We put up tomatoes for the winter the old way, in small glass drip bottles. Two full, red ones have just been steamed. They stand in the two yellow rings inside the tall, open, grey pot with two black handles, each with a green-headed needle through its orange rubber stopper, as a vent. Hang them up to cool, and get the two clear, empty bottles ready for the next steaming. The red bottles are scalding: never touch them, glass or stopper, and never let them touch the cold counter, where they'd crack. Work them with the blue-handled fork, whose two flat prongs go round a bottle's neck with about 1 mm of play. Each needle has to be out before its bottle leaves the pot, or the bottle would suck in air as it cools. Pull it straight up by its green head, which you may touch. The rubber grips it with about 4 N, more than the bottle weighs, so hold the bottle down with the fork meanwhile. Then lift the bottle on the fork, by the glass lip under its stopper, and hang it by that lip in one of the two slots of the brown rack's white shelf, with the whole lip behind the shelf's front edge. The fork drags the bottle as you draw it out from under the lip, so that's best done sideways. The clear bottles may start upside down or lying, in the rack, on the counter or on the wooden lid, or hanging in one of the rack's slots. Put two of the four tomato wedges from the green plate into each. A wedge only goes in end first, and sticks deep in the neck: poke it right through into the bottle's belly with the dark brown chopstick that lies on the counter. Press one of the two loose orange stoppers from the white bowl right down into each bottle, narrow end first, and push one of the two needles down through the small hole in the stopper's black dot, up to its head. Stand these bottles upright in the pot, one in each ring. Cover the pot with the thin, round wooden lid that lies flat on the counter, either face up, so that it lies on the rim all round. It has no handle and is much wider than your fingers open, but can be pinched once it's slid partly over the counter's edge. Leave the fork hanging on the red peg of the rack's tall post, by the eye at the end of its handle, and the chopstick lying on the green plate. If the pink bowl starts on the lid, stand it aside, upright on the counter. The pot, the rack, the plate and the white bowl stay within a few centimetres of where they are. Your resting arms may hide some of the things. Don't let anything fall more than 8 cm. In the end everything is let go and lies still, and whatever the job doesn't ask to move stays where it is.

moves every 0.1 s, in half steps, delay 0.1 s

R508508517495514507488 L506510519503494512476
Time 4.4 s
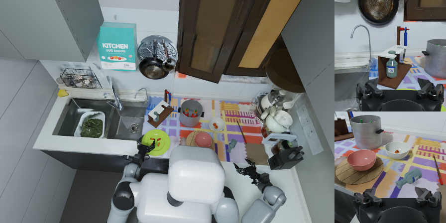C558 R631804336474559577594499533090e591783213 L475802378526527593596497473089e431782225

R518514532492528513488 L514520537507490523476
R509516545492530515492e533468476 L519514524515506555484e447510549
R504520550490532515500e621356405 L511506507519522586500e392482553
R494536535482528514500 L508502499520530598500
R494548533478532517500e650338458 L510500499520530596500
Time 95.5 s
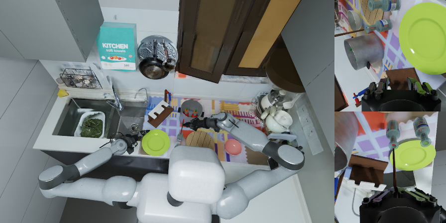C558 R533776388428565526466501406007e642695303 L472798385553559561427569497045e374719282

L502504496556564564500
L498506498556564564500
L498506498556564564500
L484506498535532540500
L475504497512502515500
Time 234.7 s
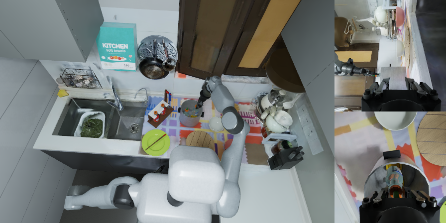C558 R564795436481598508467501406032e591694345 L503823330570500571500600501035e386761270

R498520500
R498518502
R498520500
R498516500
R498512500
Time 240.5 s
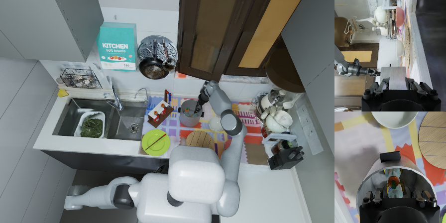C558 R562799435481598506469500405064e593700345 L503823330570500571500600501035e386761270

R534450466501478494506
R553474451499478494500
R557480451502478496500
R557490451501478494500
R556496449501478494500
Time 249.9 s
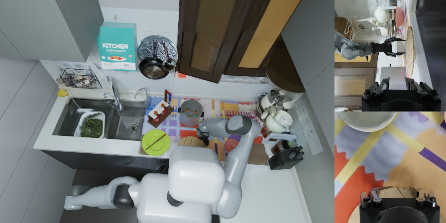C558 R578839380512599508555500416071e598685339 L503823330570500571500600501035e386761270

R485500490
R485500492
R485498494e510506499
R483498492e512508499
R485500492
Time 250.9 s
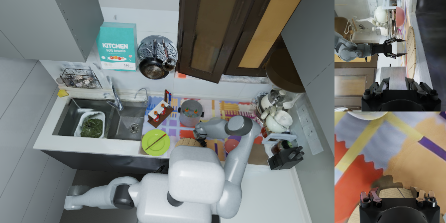C558 R573839377512599508555500416071e598686339 L503823330570500571500600501035e386761270

R496498498
R496498498
R496500498
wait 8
R513478508 L519514508498502498500
R524458515 L538528518498504498500
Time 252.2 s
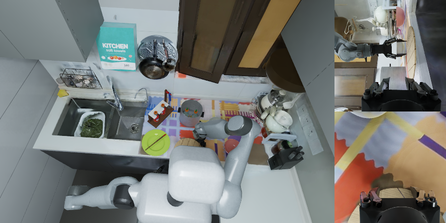C558 R572838377511599507555500417071e599684338 L504824331571500571500600500035e388763271

R548448516502514498489 L549534524500504500500
R561448505502528498489 L551540526502504500500
R568458496502532500492 L553542526500506500500
R572464495502532500500 L551544526500506500500e542548499
R573470491500532500500 L547538525e542544497
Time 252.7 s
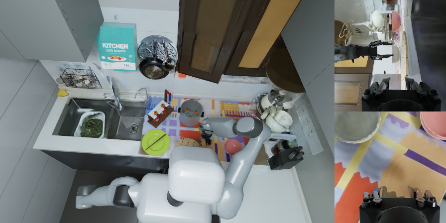C558 R585827377513599505538500407060e606678332 L518833337574499567502600500035e396774273

R572470493502530500500 L541538525500502500500
R548480498502518498500 L524524515
R540482497500516498500 L505510507
R542482495500518500500
R546482498502518500500
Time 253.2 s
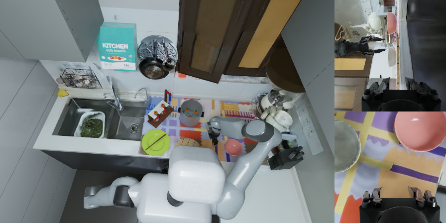C558 R596822375513599502520500402060e613675326 L524838340575499566502600500035e402780273

R534486500502514498500
R528488501502512498500 Le500500486
R526490499500510500500 Le500500484
R526490499500510500500
R522492501500508498500e501492494
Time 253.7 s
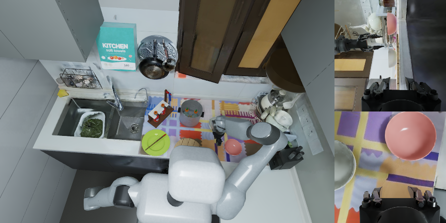C558 R602820374513599501511500401060e617674322 L524838340575499566502600500035e402780271

R520492502502506498500e499492494
R518492502502506498500
R516492500
R518494498500506500500
R518494498
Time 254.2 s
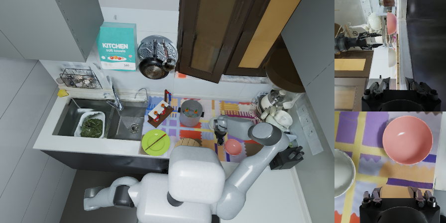C558 R605819374514599501507500400060e617673321 L524838340575499566502600500035e402780271

R512496501
R508498503
R508498501
R506498501
R506498501
R506498501
R506498501
R506498501
R506498501
R504500502
hold
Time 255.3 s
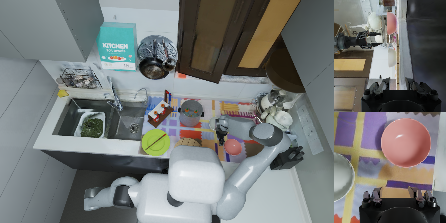C558 R606818374514599501506500400060e618673320 L524838340575499566502600500035e403781271

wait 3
L513500508
L524500515
L524496517
L518498514500502502500
L516500512
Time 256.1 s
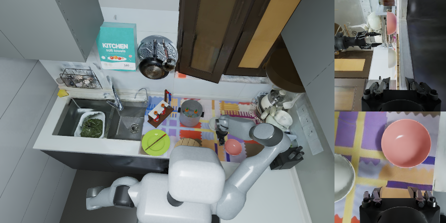C558 R606818374514599501506500400060e618673320 L528839343575500566501600499035e405783272

L513496510
L515498508
L509500505
L509498507
L511500509e509508495
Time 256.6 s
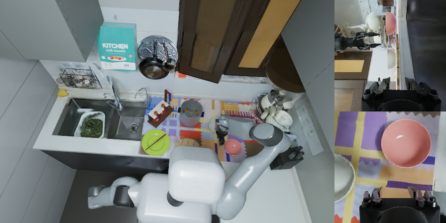C558 R606818374514599501506500400060e618673320 L530839345575500566501600499035e406784273

L509498507e509508491
L500500502500498500464
L498502500500500500464
L500500500500500500476
hold
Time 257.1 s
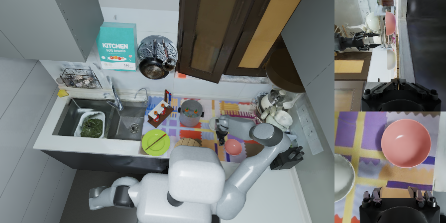C558 R606818374514599501506500400060e618673320 L532839345575500566501600499005e407784272

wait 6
L500472502
L500446504
L504416516502496498496
L507400527502494498496
L510392533503494496495
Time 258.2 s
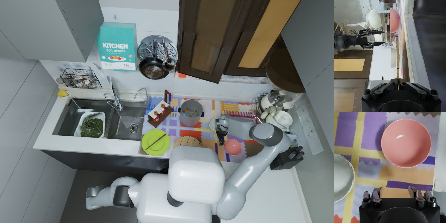C558 R606818374514599501506500400060e618673320 L532826348573502568499600498005e403781273

L511390537503494496496
L511394539502492498495
L511392539504492498495
L511394543503494496495e506506501
L510400549504494498495e512512501
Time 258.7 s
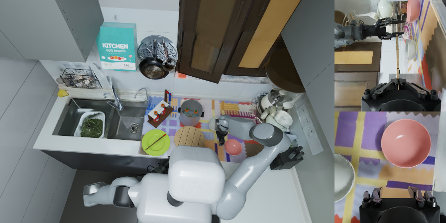C558 R606818374514599501506500400060e618673320 L534803359569501573499600499005e402780277

L510418553502494496495
L513436555502496496496
L513454561504496498495
L514462563504496498496e538530512
L512476565502494500495e543532507
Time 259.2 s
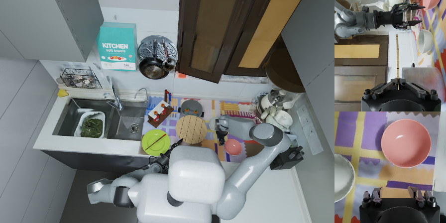C558 R606818374514599501506500400060e618673320 L537789373566500575500600500005e407784281

L508484568502494500496
L512490567502496500496
L510492569502494500495
L512496569e545524525
L512498569500496500495e545522525
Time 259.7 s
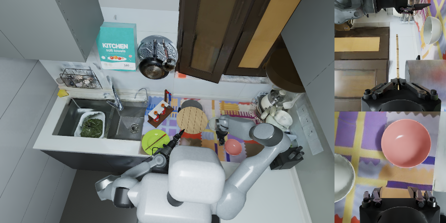C558 R606818374514599501506500400060e618673320 L540787389562500578500600500005e417790287

L509500571500492500495
L511498571502494500495
L512502569502496500495
L510504567502494500495
L507502541
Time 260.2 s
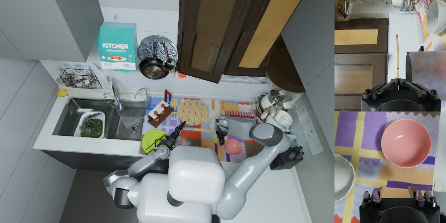C558 R606818374514599501506500400060e618673320 L543789407558500581500600500005e426793295

L506502535
L507502537
L505498540502496498495
L504498530
L504504518
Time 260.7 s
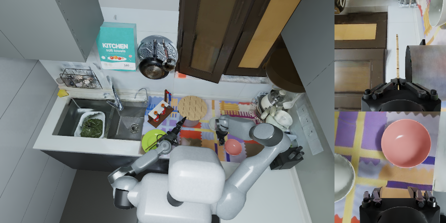C558 R606818374514599501506500400060e618673320 L544790415556500583501600500005e432794299

L501508512
L503512508
L503510506
L503510506
L502510504
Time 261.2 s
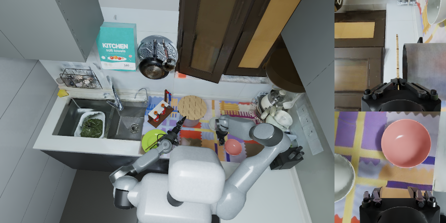C558 R606818374514599501506500400060e618673320 L544794417556500583501600500005e433794300

L504508503
L504502502
L504498500
L504496500
L504496500
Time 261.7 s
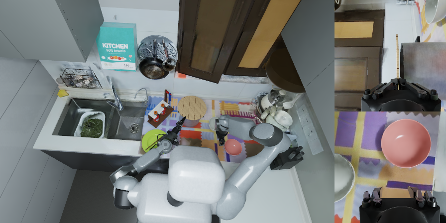C558 R606818374514599501506500400060e618673320 L544795418556500583501600500005e434794300

L502496500
L502496500
L502496500
L502496500
L502496500
L502496500
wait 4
L498504498
L498510496502498500495
L496516497
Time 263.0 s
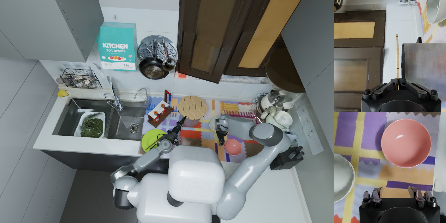C558 R606818374514599501506500400060e618673320 L544795418556498583501600502005e434794300

L498520496
L498516498
L500512498
L500508498
L500504498
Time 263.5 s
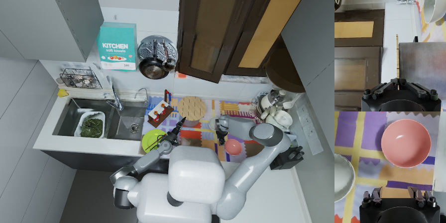C558 R606818374514599501506500400060e618673320 L544797417555498583501600501005e434795299

L500504498
L500504498
hold
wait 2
L500500500500500500520
L500500500500500500520
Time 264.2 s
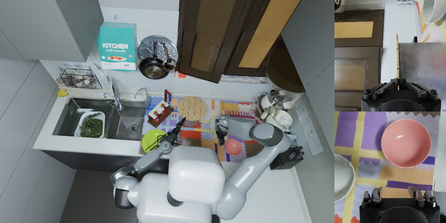C558 R606818374514599501506500400060e618673320 L544798417555498583501600501007e434795298

L500502500500500500516
hold
hold
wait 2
L488502483
L478502468
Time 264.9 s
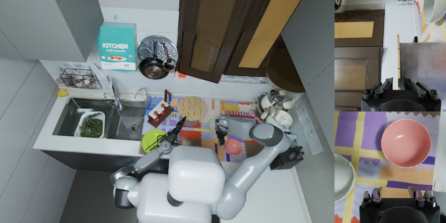C558 R606818374514599501506500400060e618673320 L544798416556498583501600501023e433795297

L469500457500500502526
L466494454500500500526
L466490452500500500517
L466488454
L479490472
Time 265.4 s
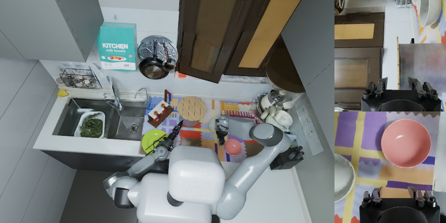C558 R606818374514599501506500400060e618673320 L536797404556499583500600501049e424793290

L483492476
L479490474
L479492474
L486492484
L488492485
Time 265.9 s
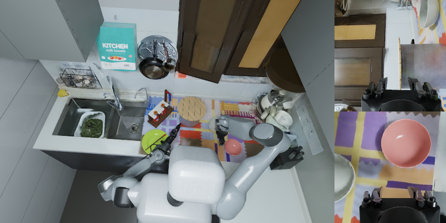C558 R606818374514599501506500400060e618673320 L532796398556499583501600501049e419791284

L486494488e495500476
L487496490e497502476
L489498489
L491496489
L489496489
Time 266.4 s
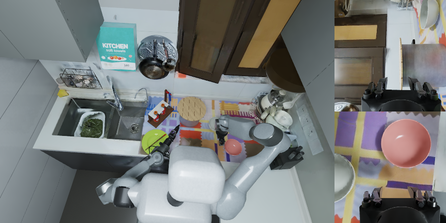C558 R606818374514599501506500400060e618673320 L530795395556498583501600501049e417791281

L491496493
L494498499
L496498500e505504491
L496500502e505504491
hold
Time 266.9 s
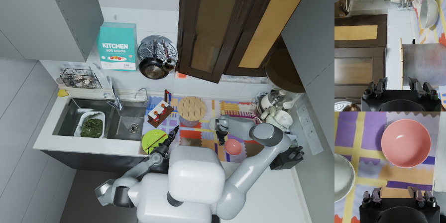C558 R606818374514599501506500400060e618673320 L529794394556498583501600502049e416791279

hold
hold
hold
hold
hold
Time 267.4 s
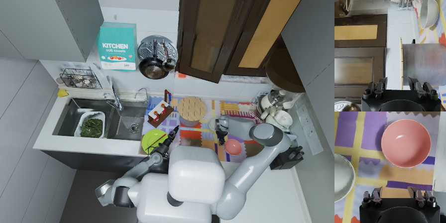C558 R606818374514599501506500400060e618673320 L529794394556498583501600502049e417791279

hold
hold
hold
hold
hold
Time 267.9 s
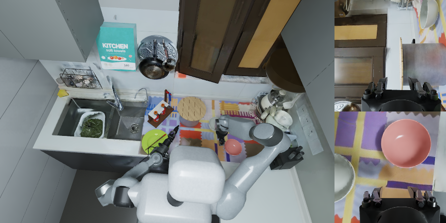C558 R606818374514599501506500400060e618673320 L529794394556498583501600501049e417791279

hold
hold
hold
hold
hold
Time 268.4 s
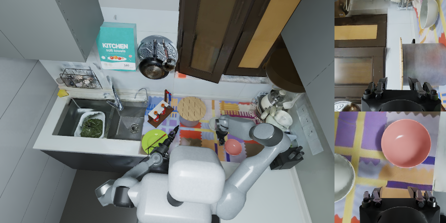C558 R606818374514599501506500400060e618673320 L529794394556498583501600501049e417791279

done
